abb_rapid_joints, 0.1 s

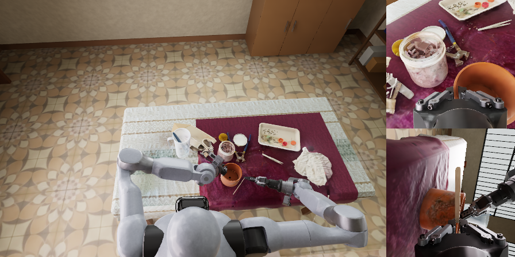R joints -69 -6 -12 92 -64 27 64, 338 -314 92, 38 90 -19, -10 24 96, 8. L joints -25 -78 73 -107 -118 23 -52, 424 -216 72, 42 -49 -76, -77 -64 -1, 9. Camera -97 5 1281, 55 -3 -83, -7 -100 0
T_ROB_R: MoveAbsJ [-69.1,-5.9,-12.3,91.8,-63.7,27.1,63.7], vmax, fine, tool0;
T_ROB_R: g_MoveTo 7.7;
T_ROB_L: MoveAbsJ [-25.3,-78.0,73.2,-106.6,-118.3,22.7,-52.3], vmax, fine, tool0;
T_ROB_L: g_MoveTo 9.3;

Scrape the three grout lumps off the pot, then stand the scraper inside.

T_ROB_R: MoveAbsJ [-69.0,-5.9,-12.0,91.7,-63.7,27.5,63.6], vmax, fine, tool0;
T_ROB_R: g_MoveTo 0.0;
T_ROB_L: MoveAbsJ [-24.9,-78.1,73.6,-106.7,-118.5,22.7,-52.2], vmax, fine, tool0;
T_ROB_L: g_MoveTo 0.0;
